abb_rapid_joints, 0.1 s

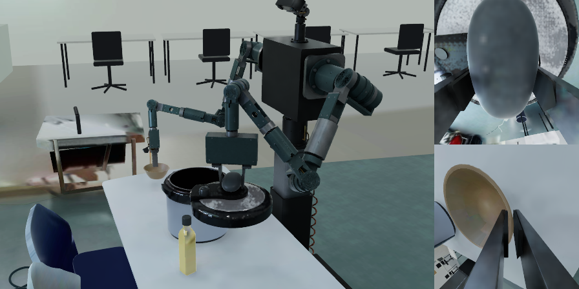R joints -77 80 121 -83 26 107 -17, 484 -431 87, 8 42 -91, -14 -89 -42, 6. L joints -124 -73 113 -117 -41 138 74, 432 409 342, -1 0 -100, -88 47 1, 57. Camera 939 1680 966, -32 -88 -34, -94 34 0
T_ROB_R: MoveAbsJ [-77.0,80.4,121.3,-83.3,25.5,107.5,-17.1], vmax, fine, tool0;
T_ROB_R: g_MoveTo 5.6;
T_ROB_L: MoveAbsJ [-124.3,-73.1,113.1,-117.0,-41.3,137.9,74.2], vmax, fine, tool0;
T_ROB_L: g_MoveTo 57.0;

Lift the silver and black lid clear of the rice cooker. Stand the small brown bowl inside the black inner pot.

T_ROB_R: g_MoveTo 0.0;
T_ROB_L: MoveAbsJ [-124.2,-72.7,112.8,-117.3,-41.5,138.0,74.3], vmax, fine, tool0;
T_ROB_L: g_MoveTo 16.0;
